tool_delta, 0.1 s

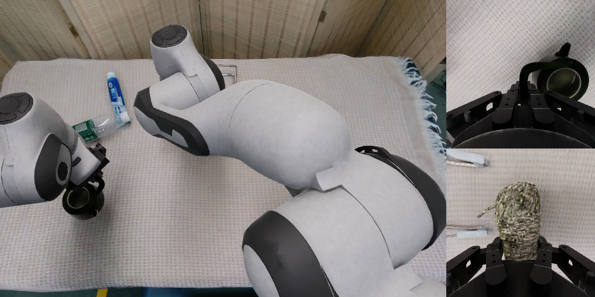R -107 756 423, 1 100 -1, 7 -1 -100, 44. L -340 728 254, 0 100 0, -64 0 -77, 10. Camera 852, -2 91 41, 100 2 0

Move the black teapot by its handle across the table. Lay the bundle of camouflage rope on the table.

R531513500500500498460 L500500500500500500490
